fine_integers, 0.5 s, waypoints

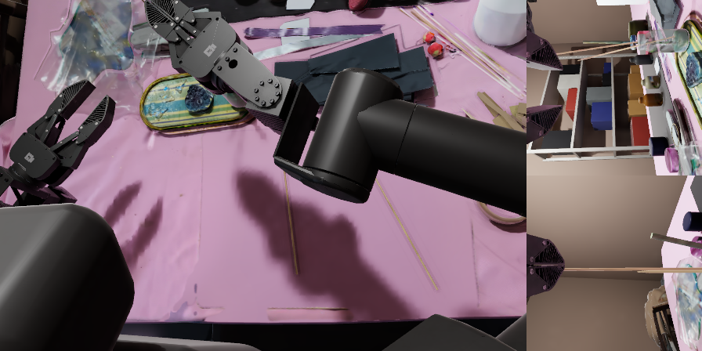R 459 113 331, 65 75 -11, -76 65 -5, 2. L 384 254 229, 83 -55 -11, 56 83 4, 43. Camera 113 -213 894, 21 27 -94, 6 -96 -26
45922,11285,33081,-7570,15472,6063,200,38428,25442,22893,5254,16126,-4059,4313

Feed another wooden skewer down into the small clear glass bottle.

45653,10590,26702,-7569,15513,6079,0,38433,25437,22901,5244,16137,-4065,4278
